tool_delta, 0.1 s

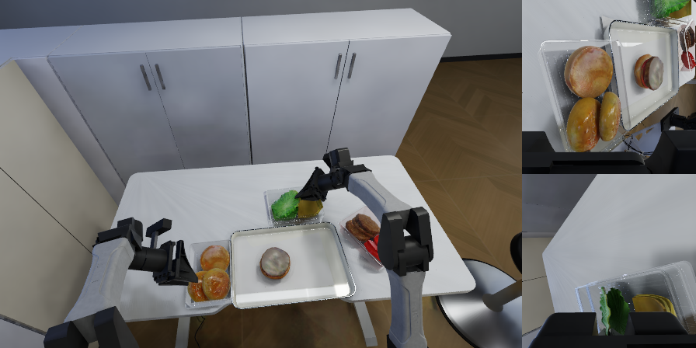R 113 734 575, -68 65 33, 61 76 -21, 4. L -216 722 279, 66 73 20, 75 -66 -8, 43. Camera 824, -2 73 69, 100 3 0

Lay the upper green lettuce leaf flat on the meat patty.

R497497495503498501496 L500500500500500500499
